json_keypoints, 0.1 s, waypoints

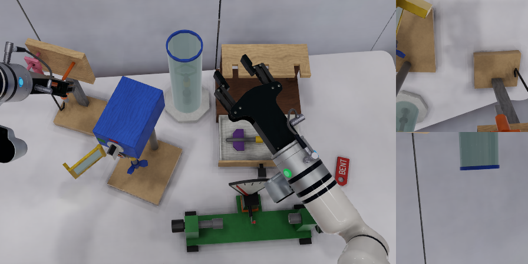R 466 -54 351, 87 47 17, -48 88 0, 44. L 541 250 236, 47 -19 -86, 38 92 0, 32. Camera 133 33 914, 39 -4 -92, -9 -100 0
{"right": {"points": [362.3, -110.1, 330.1, 481.3, -81.4, 350.6, 450.9, -25.6, 350.7]}, "left": {"points": [485.1, 273.4, 340.0, 550.8, 273.9, 236.3, 531.0, 226.3, 236.4]}}

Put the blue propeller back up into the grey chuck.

{"right": {"points": [362.8, -110.8, 330.2, 482.1, -82.8, 351.0, 451.2, -25.9, 350.7]}, "left": {"points": [488.9, 271.0, 339.2, 553.1, 266.3, 235.9, 536.9, 228.3, 235.8]}}
